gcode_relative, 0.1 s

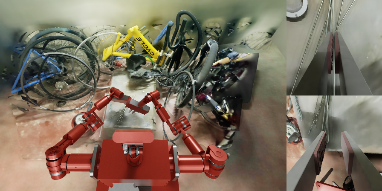R 461 63 136, 16 43 -89, -18 -87 -45, 20. L 591 115 33, 18 -25 -95, -25 -95 21, 2. Camera -190 -42 1325, 56 1 -83, 1 -100 0

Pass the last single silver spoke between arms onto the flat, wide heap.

T2 G91 G1 X-0.8 Y1.9 Z-2.6 A0.4 B0.3 C-0.3 S14.4
